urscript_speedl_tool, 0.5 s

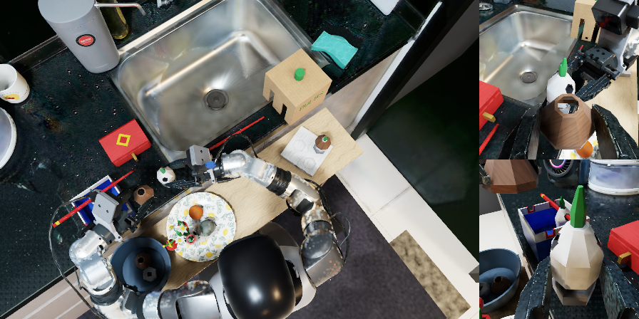R -174 951 262, -99 8 -15, -15 1 99, 38. L -217 888 202, 55 29 78, 83 -6 -56, 43. Camera 1070, 0 95 30, 100 0 0

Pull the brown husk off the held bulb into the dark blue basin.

speedl(in_tool([0.000, 0.000, 0.000, 0.00, 0.00, 0.00]), a=5) # right
rq_move(255) # right
speedl(in_tool([-0.098, 0.014, -0.045, 0.15, -0.14, -0.05]), a=5) # left
rq_move(255) # left
